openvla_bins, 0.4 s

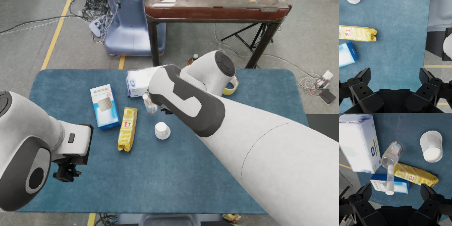R -33 -60 720, -50 17 85, 12 98 -13, 85. L -266 133 564, -1 43 90, 0 90 -43, 85. Camera 873, -1 -40 -92

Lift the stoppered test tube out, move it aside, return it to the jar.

123 127 134 130 125 129 255 128 128 128 128 128 128 255
